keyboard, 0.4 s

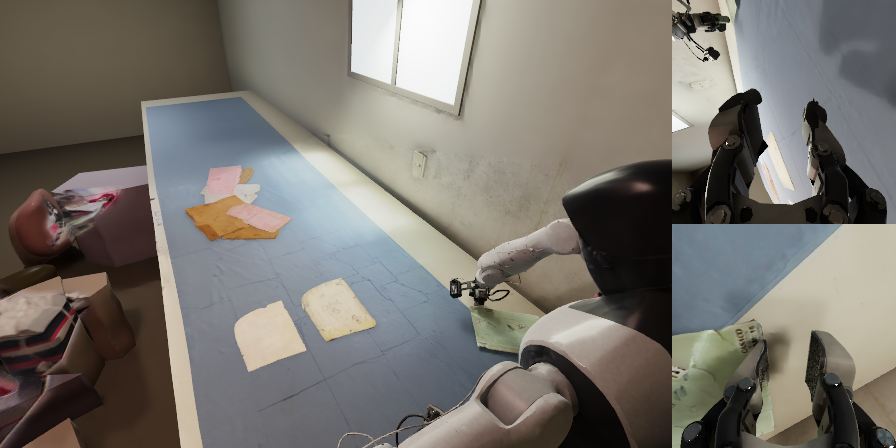R 577 1058 1026, 5 96 28, 18 -28 94, 34. L 288 1012 527, 51 45 73, -26 89 -37, 33. Camera 1077, 0 55 83, 100 0 0

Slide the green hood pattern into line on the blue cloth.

R> d5 r12 w4 e1 z2
